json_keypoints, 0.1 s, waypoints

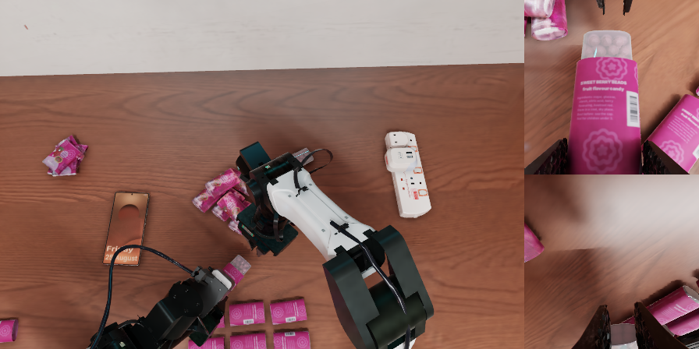R 283 -46 74, -22 22 -95, -72 -70 1, 17. L 197 40 72, 50 -47 -73, -70 -72 -2, 42. Camera 53 -43 920, 42 -2 -91, -3 -100 0
{"right": {"points": [309.3, -71.7, 187.8, 296.0, -32.9, 73.5, 269.3, -58.7, 73.8]}, "left": {"points": [137.2, 96.2, 159.1, 175.8, 17.9, 71.2, 218.8, 62.2, 72.3]}}

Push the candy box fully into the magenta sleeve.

{"right": {"points": [301.2, -57.4, 177.7, 277.1, -5.5, 70.5, 251.0, -32.4, 69.9]}, "left": {"points": [137.4, 97.1, 158.7, 177.4, 20.1, 71.1, 216.8, 60.4, 71.9]}}
